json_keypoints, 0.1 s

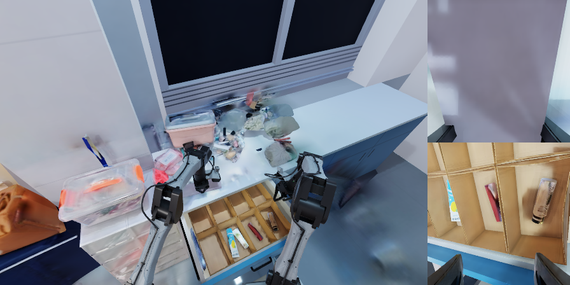R 335 -349 62, -10 45 -89, 17 -87 -46, 56. L 461 14 13, 0 0 -100, -98 -18 0, 55. Camera -83 -31 886, 70 -3 -71, -7 -100 -2
{"right": {"points": [347.5, -403.0, 168.3, 328.5, -316.1, 79.3, 341.6, -382.0, 44.4]}, "left": {"points": [460.5, 14.3, 133.0, 423.6, 6.9, 13.0, 497.6, 20.6, 13.0]}}

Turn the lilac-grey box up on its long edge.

{"right": {"points": [347.6, -403.1, 168.1, 328.5, -316.0, 79.2, 341.7, -382.3, 44.1]}, "left": {"points": [458.2, 12.0, 136.1, 425.7, 7.1, 16.2, 488.9, 19.0, 15.9]}}
